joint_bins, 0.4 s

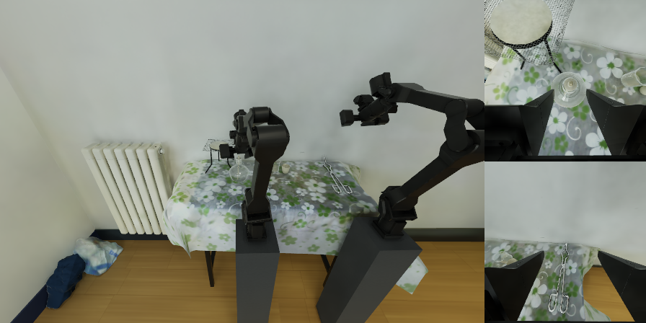R joints 0 70 72 -44 0 -1, 351 -231 277, 74 0 -67, 1 -100 1, 86. L joints 9 75 51 -34 -1 -2, 324 282 128, 53 10 -84, 19 -98 0, 51. Camera -411 289 520, 87 -2 -49, -3 -100 0

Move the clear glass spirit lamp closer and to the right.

128 128 128 128 128 128 255 128 137 125 140 128 128 124
